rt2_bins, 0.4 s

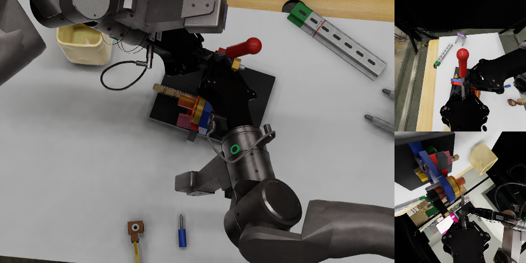R 437 -10 212, 89 27 -38, 0 81 59, 11. L 449 14 190, 0 -64 -77, -100 2 -1, 8. Camera 149 -7 1087, 20 2 -98, 10 -99 0

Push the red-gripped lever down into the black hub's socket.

0 127 128 128 128 128 128 182 127 128 128 128 128 128 255
